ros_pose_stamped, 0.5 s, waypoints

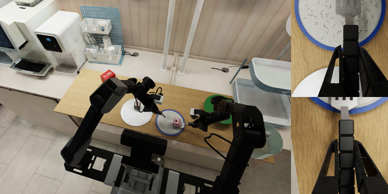R 339 -213 103, 1 48 -88, 100 -4 -1, 16. L 347 12 140, -4 -60 -80, -100 8 -1, 16. Camera -95 -41 904, 56 15 -82, 26 -97 0
right_pose: {position: {x: 0.3388, y: -0.2129, z: 0.1032}, orientation: {x: -0.698, y: -0.672, z: -0.174, w: 0.174}}
right_gripper: {position: 0.0160}
left_pose: {position: {x: 0.3473, y: 0.0121, z: 0.1402}, orientation: {x: 0.640, y: -0.699, z: 0.219, w: 0.231}}
left_gripper: {position: 0.0159}

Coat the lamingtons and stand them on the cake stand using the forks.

right_pose: {position: {x: 0.3390, y: -0.2132, z: 0.1033}, orientation: {x: -0.697, y: -0.672, z: -0.174, w: 0.177}}
right_gripper: {position: 0.0000}
left_pose: {position: {x: 0.3506, y: 0.0151, z: 0.1082}, orientation: {x: 0.647, y: -0.693, z: 0.218, w: 0.232}}
left_gripper: {position: 0.0000}
